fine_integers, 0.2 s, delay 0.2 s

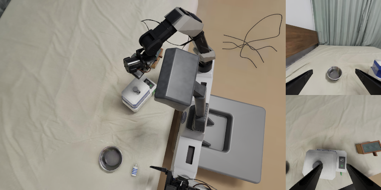R 315 -137 267, 22 -2 -98, -36 -93 -7, 51. L 143 332 289, 96 0 -29, 1 -100 4, 94. Camera 207 206 1051, 7 -28 -96, -97 -26 0
31460,-13699,26667,-30422,5787,-3417,5091,14319,33184,28885,24966,486,18591,9420

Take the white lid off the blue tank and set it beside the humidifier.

32524,-7155,23657,-30497,7153,-166,4982,14319,33184,28885,24966,486,18591,9420
